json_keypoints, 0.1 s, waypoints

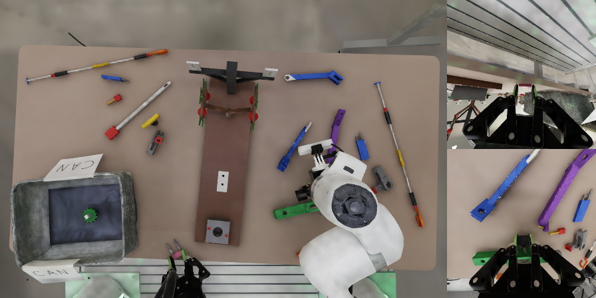R 373 -246 25, 1 -12 -99, 31 -94 11, 30. L 178 139 20, 61 36 -71, -50 86 0, 37. Camera 455 -8 852, 2 2 -100, -1 -100 -2
{"right": {"points": [372.4, -231.6, 144.0, 365.7, -222.2, 22.0, 381.1, -269.3, 27.7]}, "left": {"points": [104.8, 96.4, 104.9, 163.6, 163.8, 19.9, 192.4, 114.5, 19.9]}}

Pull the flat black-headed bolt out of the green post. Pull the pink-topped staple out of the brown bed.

{"right": {"points": [372.2, -232.8, 144.0, 369.7, -236.8, 23.7, 375.8, -255.8, 25.8]}, "left": {"points": [104.2, 96.6, 104.8, 160.7, 168.0, 19.9, 194.1, 110.7, 19.8]}}
